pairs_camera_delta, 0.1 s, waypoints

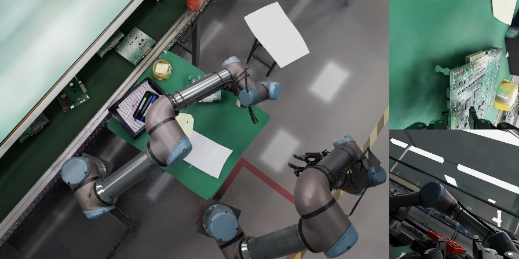R 399 127 1241, -92 -37 -16, 40 -86 -31, 36. L 114 -210 1509, -72 -16 67, -66 -12 -74, 28. Camera 1467, 1 -21 -98

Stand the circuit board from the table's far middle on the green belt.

R: position x=+0 y=+1 z=+0 rotation rx=-0.2 ry=-0.1 rz=+0.1 grip=-1 | L: position x=-4 y=-4 z=-23 rotation rx=+0.0 ry=-3.0 rz=+0.6 grip=-10
